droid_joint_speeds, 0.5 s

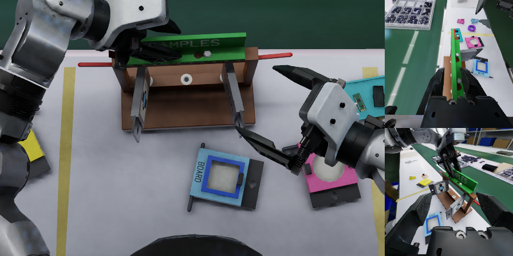R joints -21 -41 -18 -42 51 63 36, 266 -72 192, 51 82 -26, 85 -53 0, 82. L joints -85 46 -55 33 -38 26 -76, 353 33 160, 1 -76 -65, -100 -5 4, 29. Camera 87 5 847, 22 1 -98, 0 -100 -1

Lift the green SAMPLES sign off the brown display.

[0.00, 0.00, 0.00, 0.00, 0.00, 0.00, 0.00, 0.00, 0.04, 0.05, 0.01, -0.10, -0.01, -0.02, 0.07, 0.87]
